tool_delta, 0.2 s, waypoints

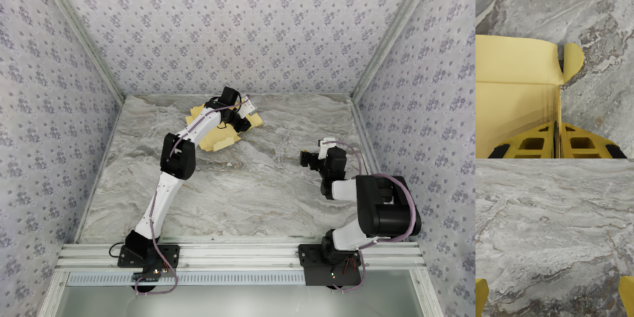R 315 795 489, 4 49 87, 100 -3 -2, 93. L 38 828 654, 60 76 25, 50 -11 -86, 1. Camera 855, -1 86 50, 100 1 0

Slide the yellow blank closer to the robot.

R500500500 L515515470515502484499
